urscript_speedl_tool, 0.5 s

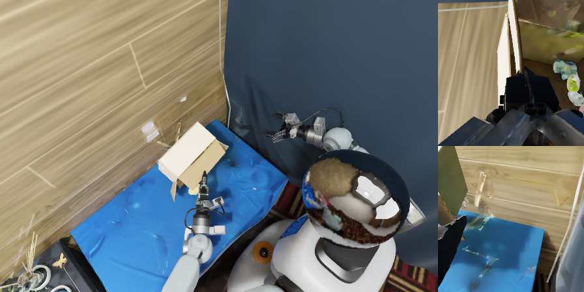R 191 937 678, -85 25 46, 47 -3 88, 92. L -57 990 478, 4 -12 99, -7 99 12, 1. Camera 1234, 0 86 52, 100 0 0

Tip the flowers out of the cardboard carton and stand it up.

speedl(in_tool([0.000, 0.000, 0.000, 0.00, 0.00, 0.00]), a=5) # right
rq_move(0) # right
speedl(in_tool([0.002, 0.035, -0.006, 0.10, 0.03, 0.24]), a=5) # left
rq_move(255) # left
